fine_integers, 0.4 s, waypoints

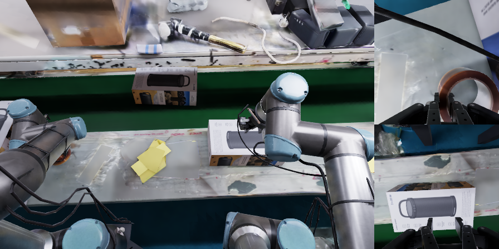R 340 -220 291, 26 1 -97, 0 100 1, 44. L 363 554 70, 0 0 -100, 26 97 0, 17. Camera -96 10 972, 56 0 -83, 0 -100 0
33966,-21999,29117,50,28803,93,4409,36277,55367,7025,-4118,-31112,6,1708

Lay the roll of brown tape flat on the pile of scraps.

33921,-21990,29131,62,28798,69,4410,36364,54852,9555,-4132,-31146,22,9
